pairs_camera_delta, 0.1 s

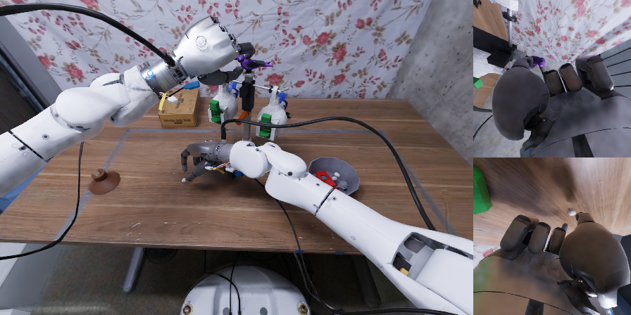R -156 51 645, -47 69 55, 30 71 -64, 27, tips -40 -142 235, -39 -177 235, -13 -138 139, 5 -143 129, 24 -148 124. L 17 -223 487, 48 -27 84, 48 -72 -50, 17, tips -53 154 222, -53 181 223, -25 148 130, -6 152 122, 13 163 111. Camera 538, -1 -69 -73

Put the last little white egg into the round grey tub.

R: position x=-3 y=+4 z=+4 rotation rx=+0.0 ry=-0.1 rz=+0.0 grip=+3 thumb thumb_x=+0 thumb_y=-1 thumb_z=+0 middle middle_x=+0 middle_y=+0 middle_z=+0 | L: position x=+0 y=+0 z=+0 rotation rx=+0.0 ry=+0.1 rz=-0.1 grip=-17 thumb thumb_x=+0 thumb_y=-1 thumb_z=+0 index index_x=+0 index_y=-1 index_z=+0
